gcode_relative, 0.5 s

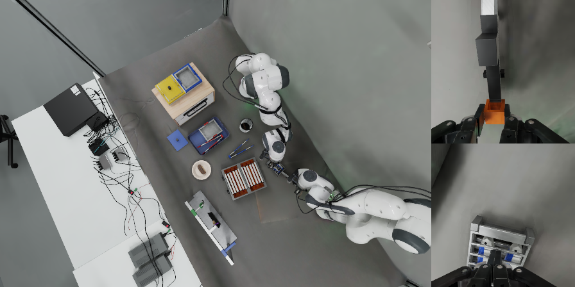R 146 73 34, -9 28 -96, -87 -49 -6, 0. L 86 310 53, -8 32 -94, -97 -26 -1, 25. Camera 563 -58 1479, -8 -15 -99, -86 50 0

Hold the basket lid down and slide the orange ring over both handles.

T2 G91 G1 X3.2 Y-11.3 Z-0.3 A0.0 B0.0 C0.0 S0.5
